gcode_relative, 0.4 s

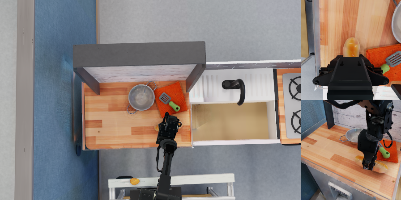R 268 -64 35, 1 1 -100, 99 12 1, 33. Camera 255 -2 1156, 10 0 -100, -2 -100 0

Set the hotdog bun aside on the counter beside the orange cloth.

G91 G1 X-3.7 Y0.0 Z-1.9 A0.0 B-0.1 C-0.7 S22.0
